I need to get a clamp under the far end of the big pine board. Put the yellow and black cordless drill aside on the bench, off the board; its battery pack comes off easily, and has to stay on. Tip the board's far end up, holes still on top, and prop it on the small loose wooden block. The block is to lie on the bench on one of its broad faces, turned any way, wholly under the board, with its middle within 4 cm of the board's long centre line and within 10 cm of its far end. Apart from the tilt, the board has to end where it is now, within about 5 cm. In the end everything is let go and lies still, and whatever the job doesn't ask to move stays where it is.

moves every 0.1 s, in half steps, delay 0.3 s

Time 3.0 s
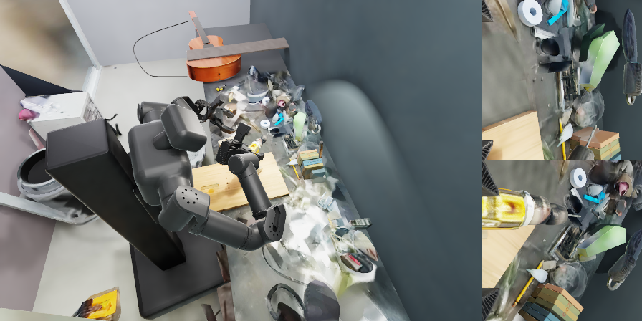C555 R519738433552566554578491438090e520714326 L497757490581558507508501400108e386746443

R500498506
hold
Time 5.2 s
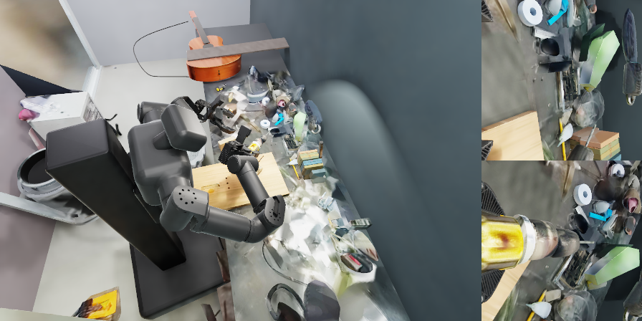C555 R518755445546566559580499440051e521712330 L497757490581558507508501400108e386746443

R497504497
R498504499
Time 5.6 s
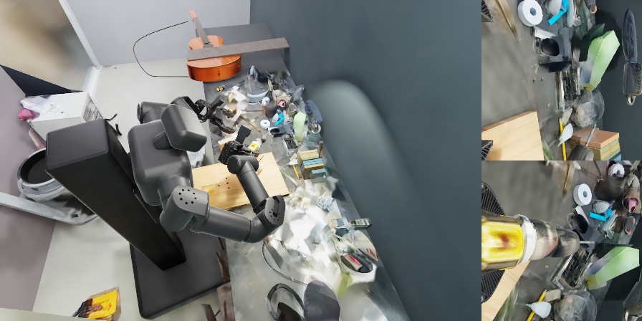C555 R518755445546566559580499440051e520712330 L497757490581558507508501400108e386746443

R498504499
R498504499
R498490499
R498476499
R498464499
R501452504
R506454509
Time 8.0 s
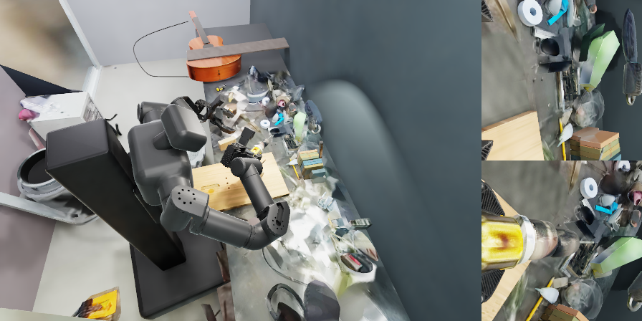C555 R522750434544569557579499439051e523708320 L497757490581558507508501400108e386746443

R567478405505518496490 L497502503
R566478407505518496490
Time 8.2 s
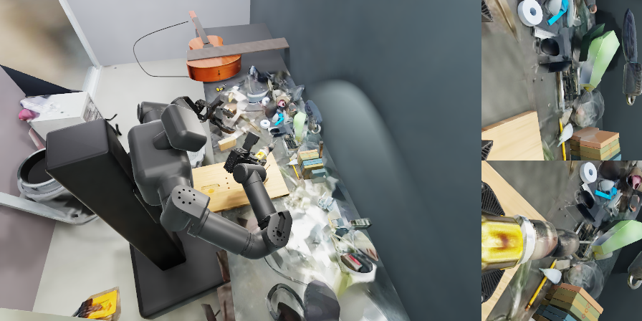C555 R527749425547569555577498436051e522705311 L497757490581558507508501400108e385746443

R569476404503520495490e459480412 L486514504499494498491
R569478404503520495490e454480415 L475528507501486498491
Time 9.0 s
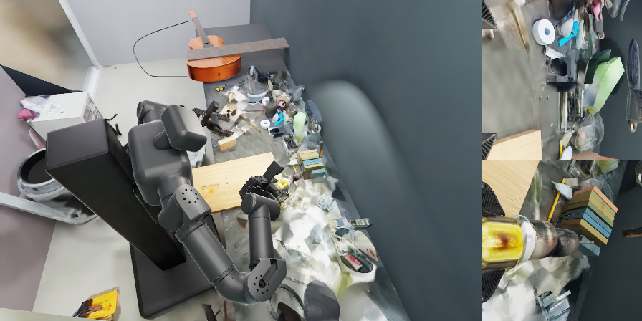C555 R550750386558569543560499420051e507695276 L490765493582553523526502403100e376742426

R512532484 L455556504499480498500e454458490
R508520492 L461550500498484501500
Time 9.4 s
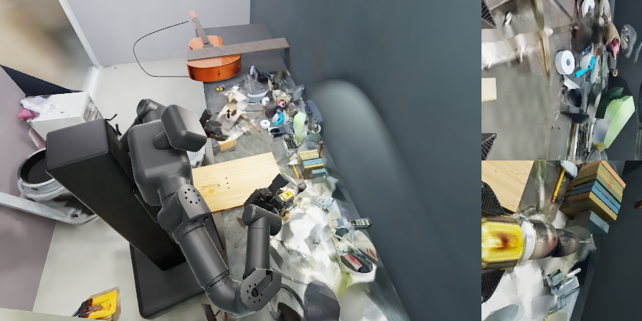C555 R554758377560569541557499418051e502693270 L480776496578550539544501410100e365733418

R496506495 Le472482541
R494508491 L497504497
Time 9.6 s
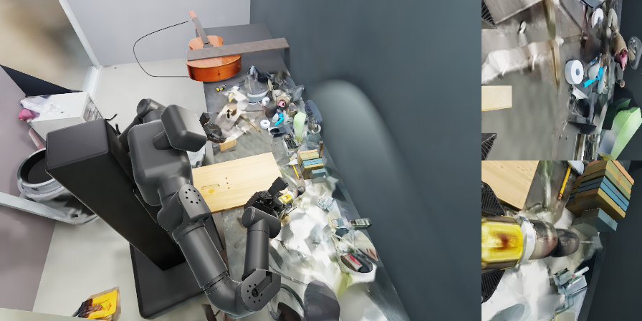C555 R554761376560569541557499418051e501694270 L477779496576550542548501412100e363731417

R496506493 L499504496
R498506492 Le492494510
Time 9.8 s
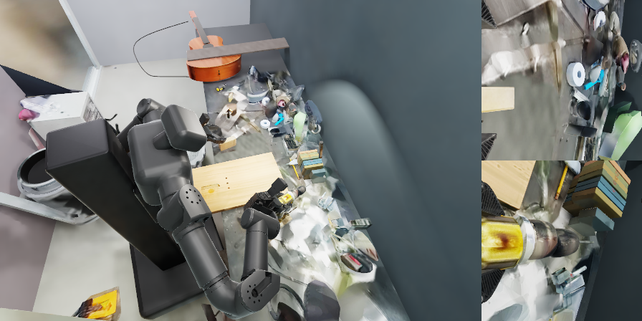C555 R554761376561567541557499418051e501694270 L477780496576550543549500413100e361730419

R498506494 Le492494510
R498506494
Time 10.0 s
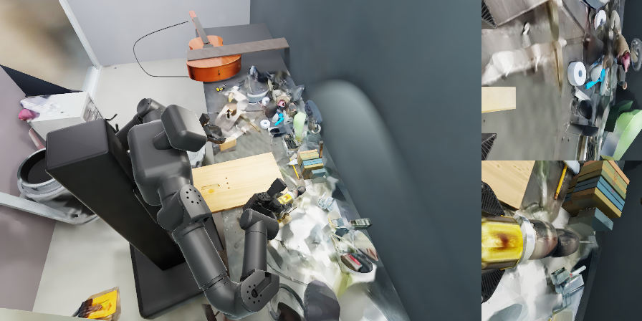C555 R554761376562567542557499418051e500694269 L476781496576550542549500413100e360729422

R498506494
R498506494
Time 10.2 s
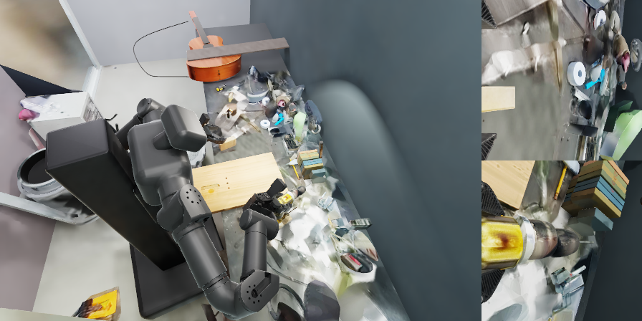C555 R554761376562566542557499418051e500694269 L477781496576550542549500413100e360728422

R498506494
R498506494
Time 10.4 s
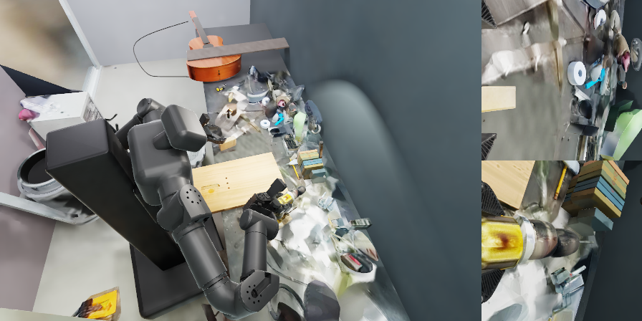C555 R554761376562566542557499418051e500694269 L477781496576550542549500413100e359728423

R498506494
R498506494498500501538
R498506494498500501538
R498504494500500500534
R501500498500500500516
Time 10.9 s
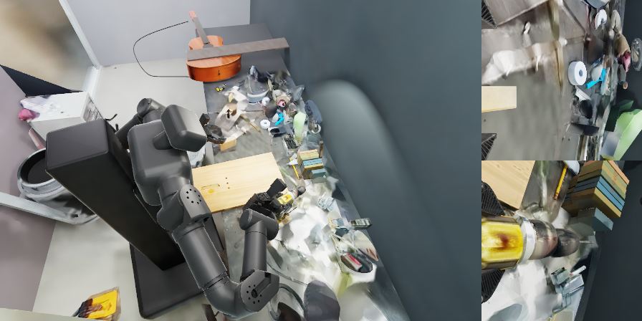C555 R554761376562567542557499418052e500694269 L476781496576550542549500413100e359728423

hold
hold
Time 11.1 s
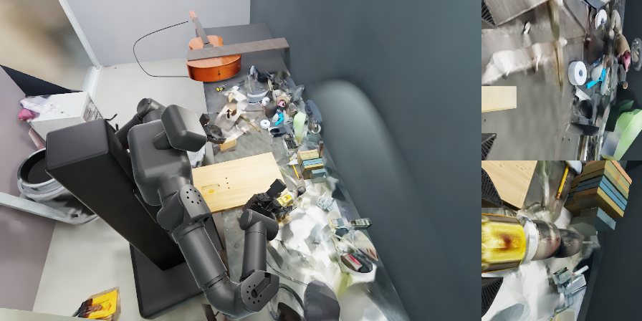C555 R554762375562567542557499418078e500694269 L476781496576550542549500413100e359728423

hold
hold
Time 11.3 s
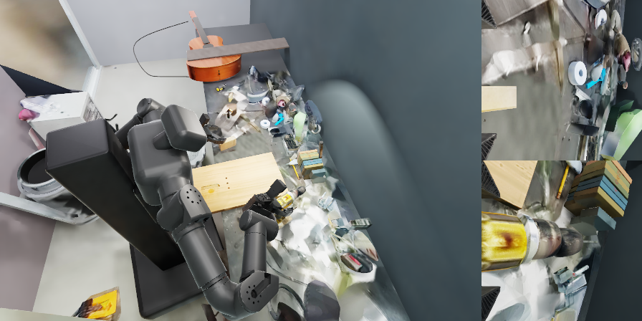C555 R554762375561567542557499418087e500694269 L476781496576550542549500413100e359728423

R492484494 L510514506500502500500
R484472488 L520530513500504500500
R467446478 L530542519e511516555
R454428469 L532550520e513516563
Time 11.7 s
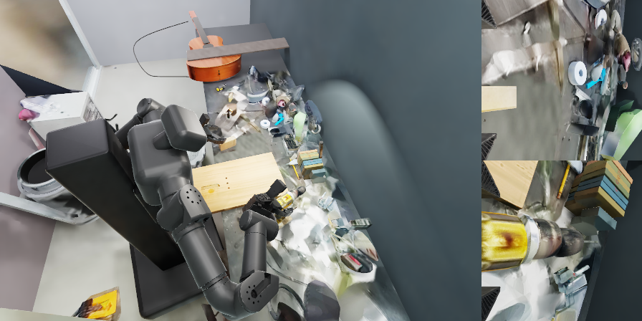C555 R553762375561567541557499418087e500693269 L477782496576550542548500413100e360728423

R442426470499496498500 L519542518
R434432472499492498500 L509528516
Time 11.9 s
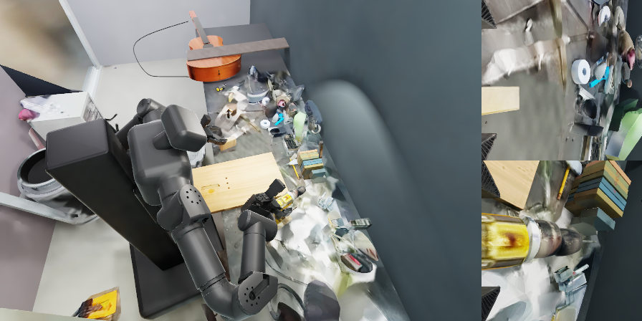C555 R551758373561567541557499418087e498691267 L479785497576550541548500412100e361730427

R417472492500476500500 L498504523e495492536
R403508510499462502500 L491492529e486482541
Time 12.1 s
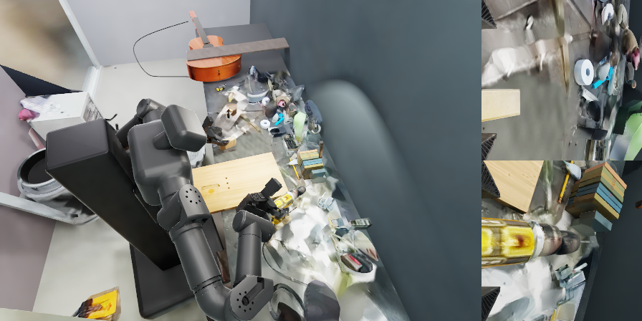C555 R546751370561568542557499418087e494685263 L481790499576550541547500412100e362731432

R386542517496456507500 L482488534
R382550522496454507500 L478488535
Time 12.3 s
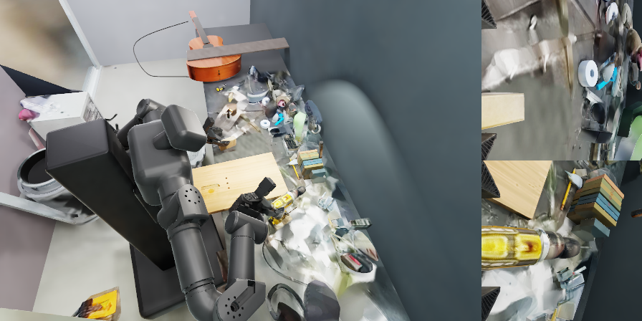C555 R541746368560568543559499419087e490680260 L482792500576550541547500412100e363732434

R378556523496452507460 L474488534
R378556525496450509460 L471492531e482478517
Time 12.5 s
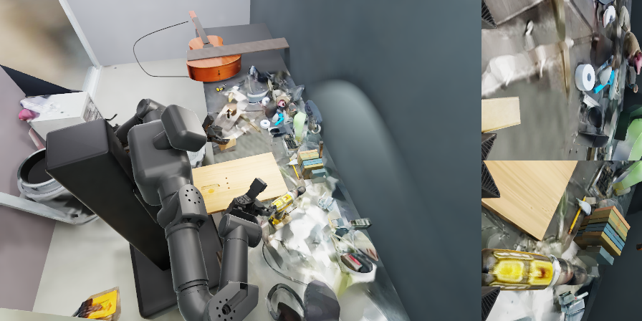C555 R529747371551567553573499431087e485675258 L481791504577550540547500412100e361730439

R376556524496450509460 L460494505503500497500e472470497
R377552527498450507460 L452496478505500495500
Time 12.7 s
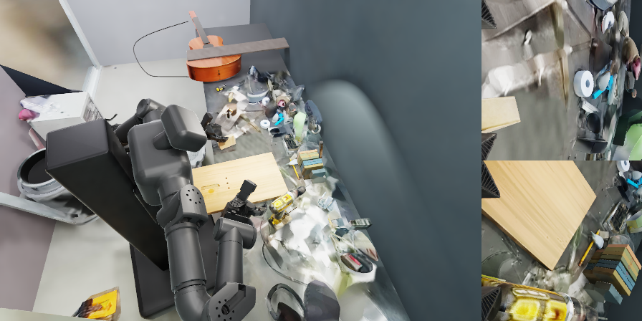C555 R517752373540569560584499445084e484674257 L479790507577550541547500412100e360729440

R375552528496452509460 L445510449504500491500
R375550530496452509462 L445514436506500486500
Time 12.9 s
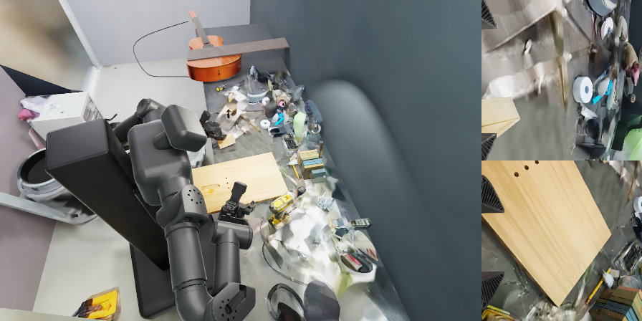C555 R505758376527570566592500462055e484675257 L476789509577549541547500412100e358727441

R378548531498450509476 L448522440505498486500e476468467
R379550529498450509492 L457520450503498489500e481472493
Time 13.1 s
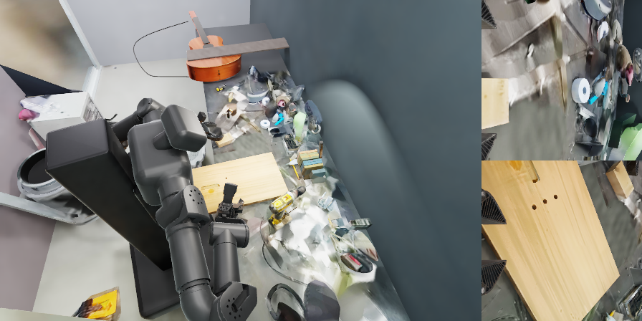C555 R493763379513572568598501479031e486680258 L471788507579545542547501412100e355724436

R381550528498450509500e510604537 L474516466503502495500
R381550528498450509500e502612545 L484514479501502498500
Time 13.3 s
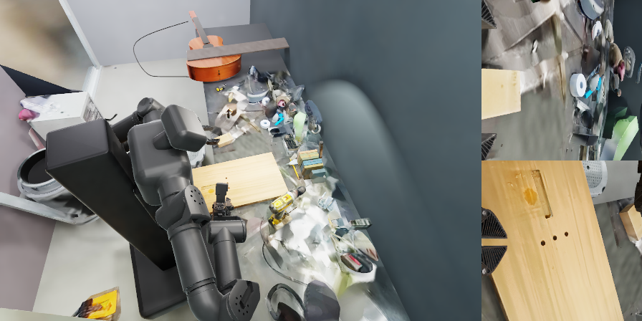C555 R481768382499573568600504497004e490687261 L466788501581539543547500412100e353721431

R382548530498452509500 L494504491e494490524
R380546531498450509500 L497502497e493488535
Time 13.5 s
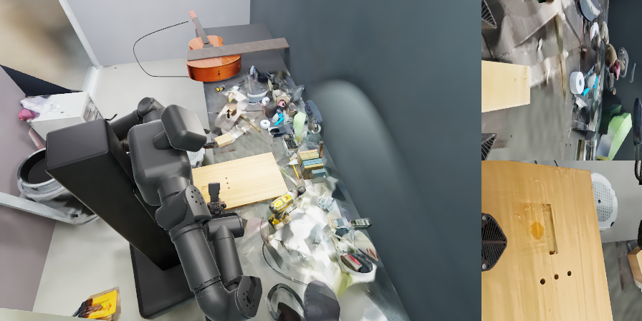C555 R469774384485574566599506516000e492696265 L462790496582536544547500412100e351719430

R400546527500460506500 L501500496
R422548519499468504500
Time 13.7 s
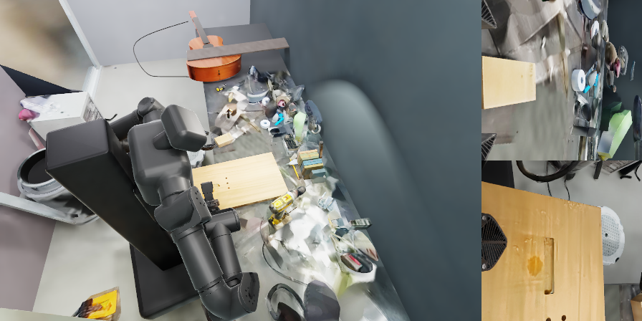C555 R458779387472574561594508534000e493707270 L461791495583534544547500412100e351718430

R457546508499482502500
R485540504501494502500 Le498494523
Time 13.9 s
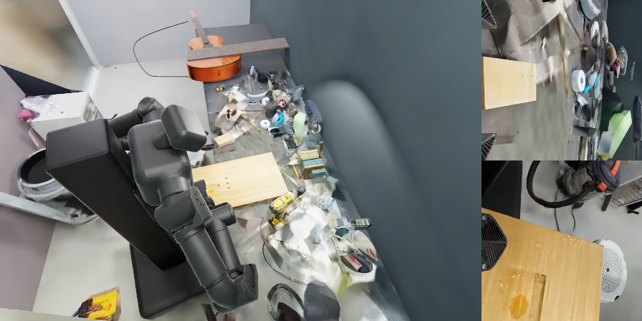C555 R446784390460573555587510549000e495717277 L461791495583534544547500412100e350717433

R495524497 Le498494523
R497508497 L501502498
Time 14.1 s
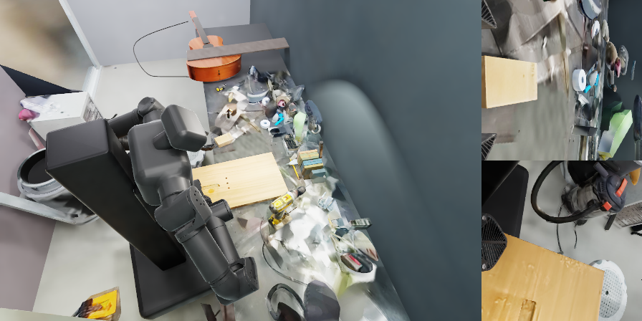C555 R440789392454573551581512557000e496722282 L461791494583535544547500412100e350717434

hold
hold
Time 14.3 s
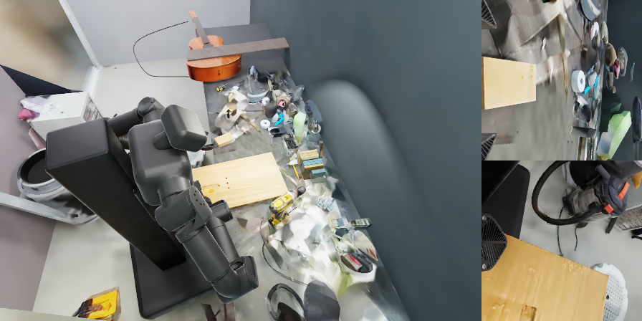C555 R439792392453573550581512558000e496723283 L461791495583534544547500412100e350716435

hold
L507514502500498500485
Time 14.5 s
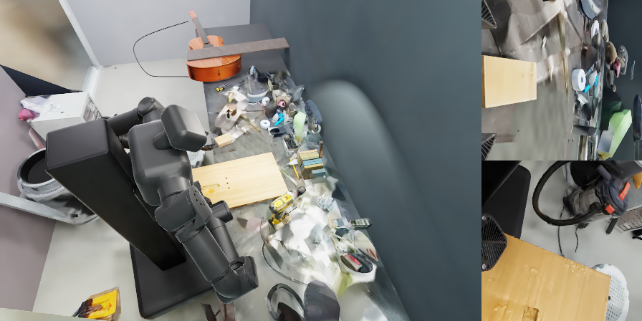C555 R439793392453573550580512558000e496723283 L461791494583534544547500412100e350716436

L512524507500498500485
L524532510502500499488
L528538513502502499495
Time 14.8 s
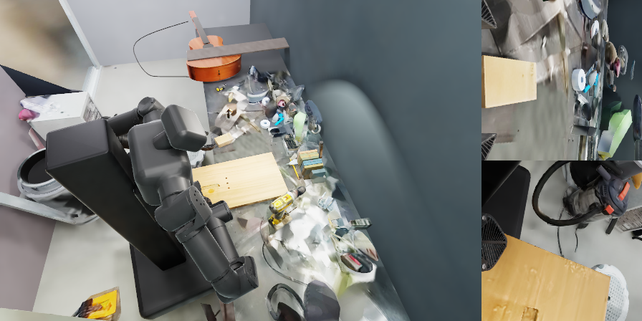C555 R439793392453573550580512558000e496723283 L461791494583535544547500412098e350716437

L528532511
L524522510
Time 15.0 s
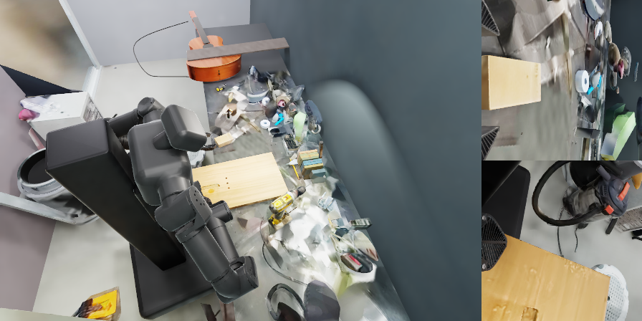C555 R439793392453572550580512558000e496723283 L462794495583535545547500412087e352719437

L516510506499500498460e511512516
L509500502499500498460e504502514
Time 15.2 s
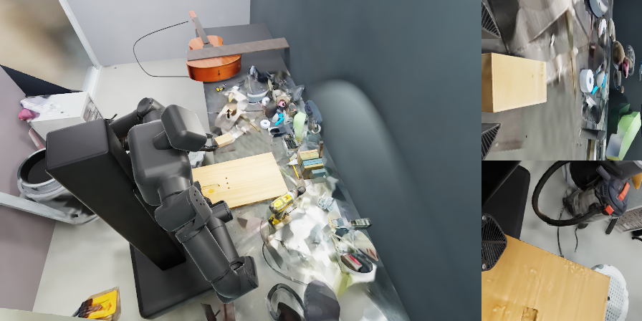C555 R439793392453572550580512558000e496723283 L465799496583535544547500412085e354723438

L504498499500500500460
L502500499500500500460
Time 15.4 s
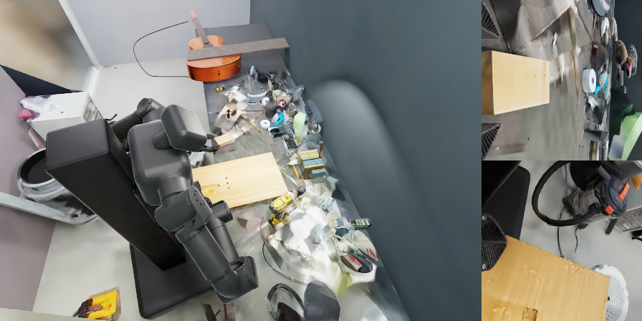C555 R439793392453572550580512558000e496723283 L466801497583535544547500412081e356725439

L502498499500500500460
L502498499500500500460
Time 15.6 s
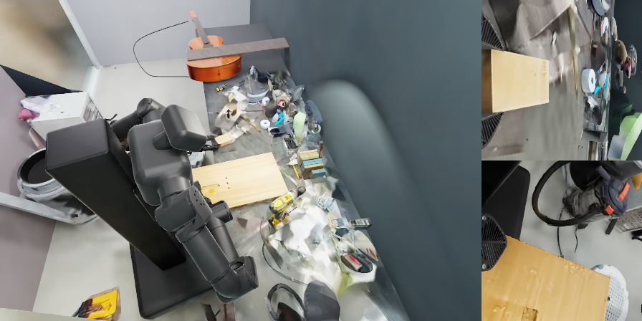C555 R439793392453572550580512558000e496723283 L467801498583534544547500412062e356725440

hold
hold
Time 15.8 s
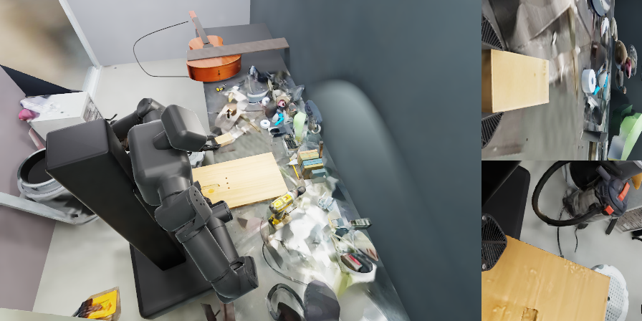C555 R439793392453572550580512558000e496723283 L467801498583534544547500412062e356725440

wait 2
R500506500 L507484502
R500510500 L512470505
R500514500 L531460506502514499490
R498512501 L547462506502526499490
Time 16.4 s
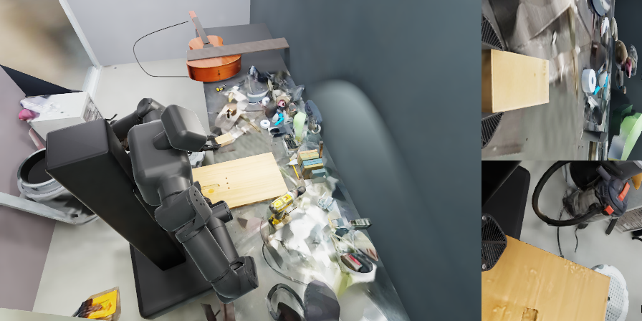C555 R439793392453572550580512558000e495723283 L467800497583535544547500412062e356725440

R499510498 L562474506501536498490
R503510495 L571488501501544498490
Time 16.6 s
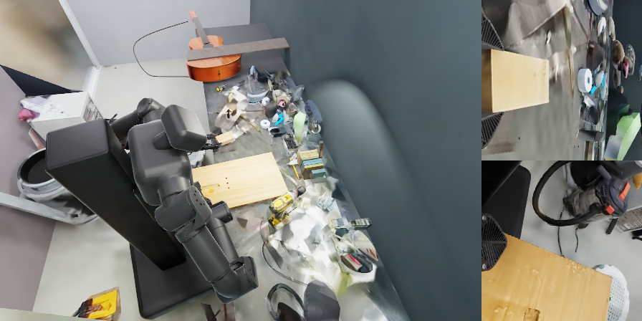C555 R439794392453572550580512558000e495723283 L468798498583535544547500412062e356724441

R505512495 L571498503502548499490
R506514492 L572498505502548499490
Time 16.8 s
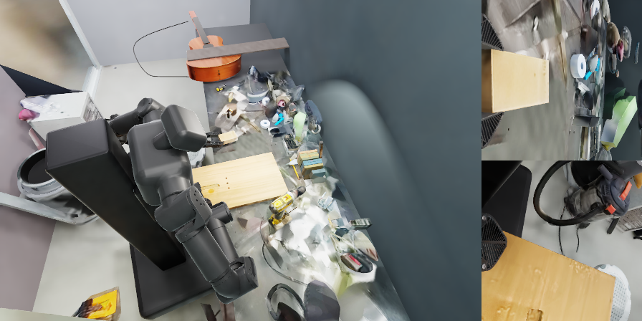C555 R439795392453572550580512558000e495723283 L474794497588535533535499406062e356722448

R504520493 L572498505502546499490
R504528491 L574496505502546499490e575528562
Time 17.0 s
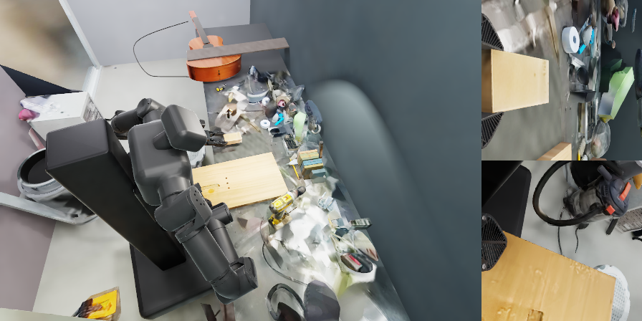C555 R439796391452572550580512559000e495723283 L481794496592534517518499402062e360723456

R504534491 L576496504501546498490e588532555
R504536491 L576496506501546498490
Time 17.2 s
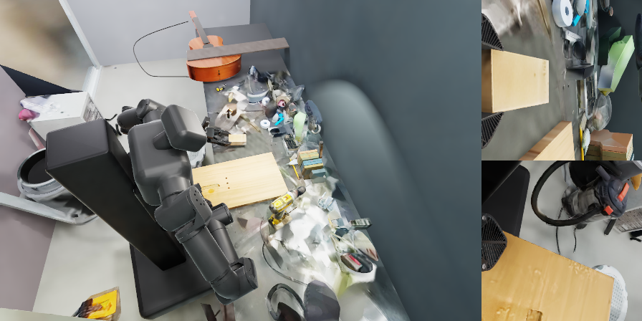C555 R439796392452571551580512559000e495722282 L488794496594535500500499400062e366724464

R504538491 L574494507503544497490
R506538490 L575492509503542497490
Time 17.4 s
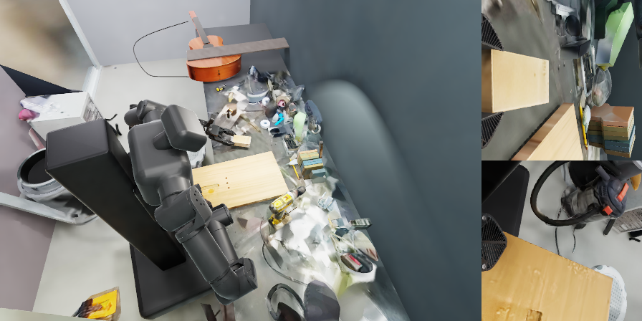C555 R438797392452571551580512559000e495723282 L495794495592535483482499402062e373727471

R506540492 L560494508501532498490
R508538492 L548490510501520498490
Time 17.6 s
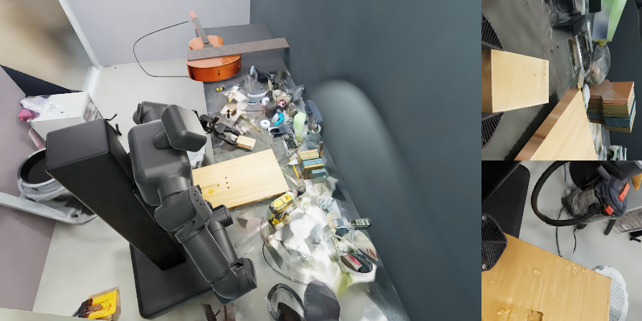C555 R438799392452571551580512559000e494723283 L502795494588535467465498406062e384730476

R508536492 L526496505501510498490
R508534492 L514496505
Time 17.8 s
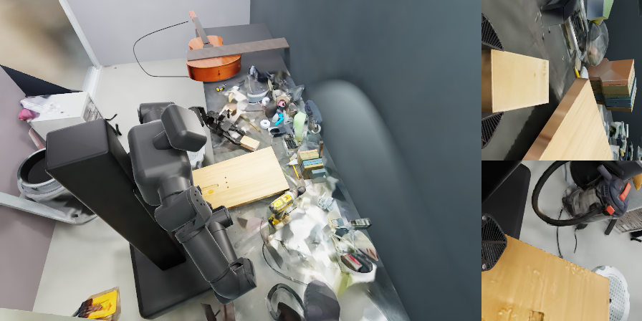C555 R438801392451571551580512559000e494724283 L507795494582535454451499413062e395732479

R510532491
R510528491
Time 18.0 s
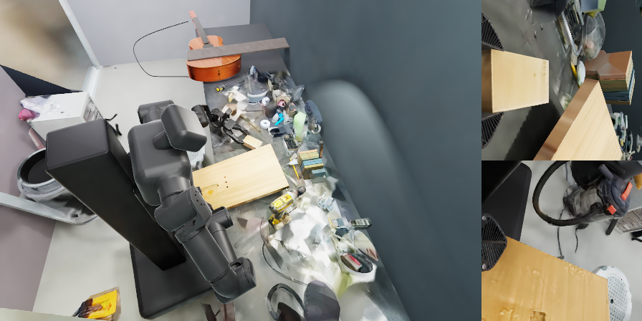C555 R438804392451571551580512559000e494724284 L511794495579535449446500416062e401733481

R510526491
R510526491
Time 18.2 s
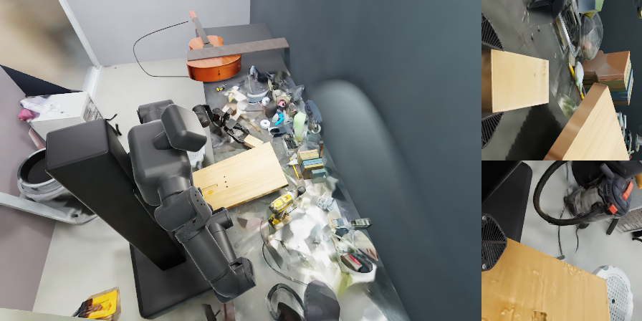C555 R438805392451571551580512559000e494725284 L512794495579534449446500416062e403734481

R510524491
R510522491
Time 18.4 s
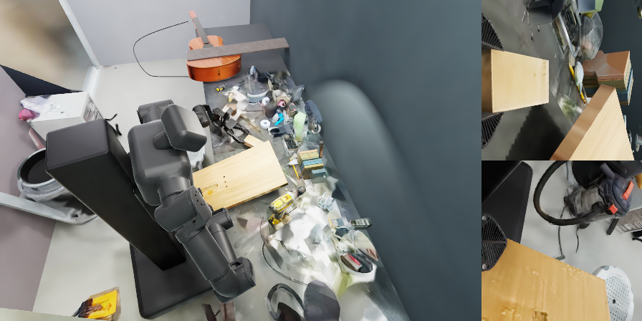C555 R438806392451571551580512559000e494725284 L512794495579534449446500416062e403734481

R510520491
R510522491
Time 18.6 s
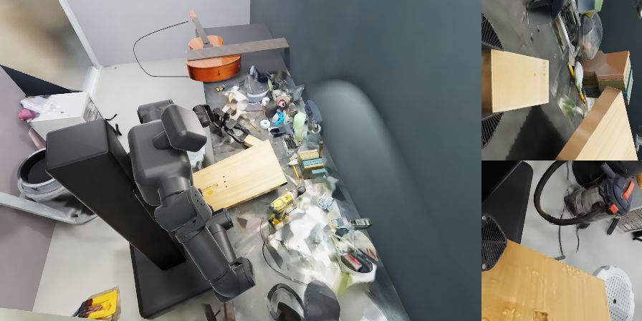C555 R438807392451571551580512559000e493725284 L512794495579534449446500416062e403734481

R510520491e491506498
R510518491
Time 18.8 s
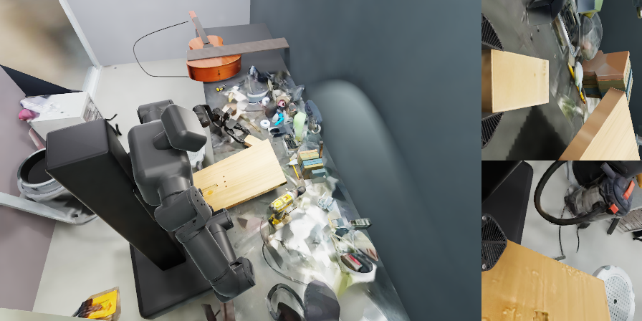C555 R438808392451571551580512559000e493726284 L512794495579534449446500416062e403734481

R510516491495502497500
R512516492495502497500
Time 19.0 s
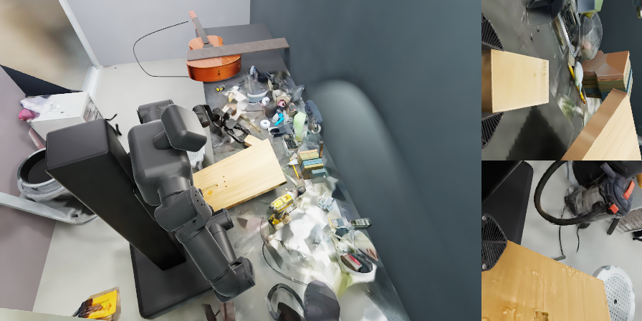C555 R438808392451571551580512559000e493726284 L512794495579534449446500416062e403734481

R512516492495502497500
R512516491495502497500
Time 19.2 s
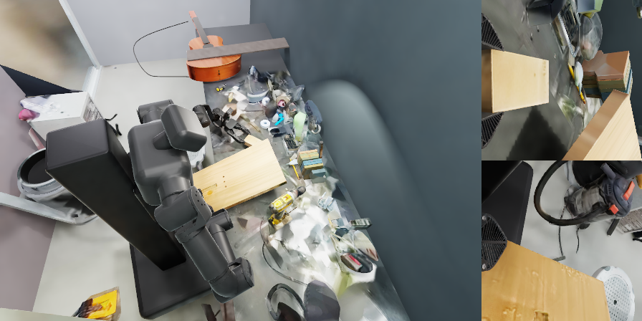C555 R438808392451571551580512559000e492726284 L512794495579534449446500416062e403734481

R512516491495502497500
R512516491495502497500
R512516491495502495500 L506500486500506500490
R512516491496502495500 L513502474500510500490
R512516492 L527504449500520500490
R512516492 L535508430500530500490
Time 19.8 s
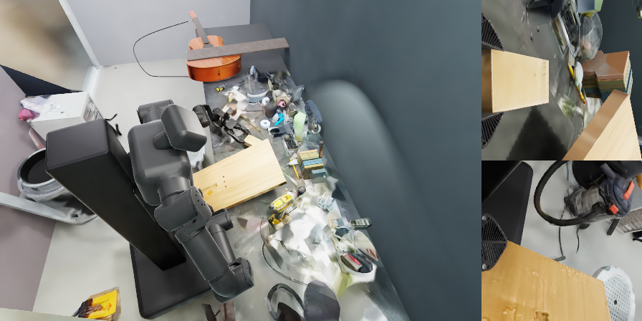C555 R438808392451571551580512559000e492726284 L512794495578534448445500417062e404734481

R512516492 L548506416499534498490
R512516492 L552506411499536498490
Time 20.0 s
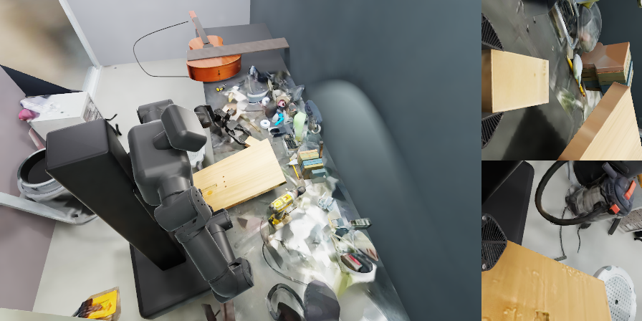C555 R438808392451571551580512559000e492726284 L514795491575535444440500420062e407735480

R514516492 L553506413500534500490
R514516492 L553504419500530500490
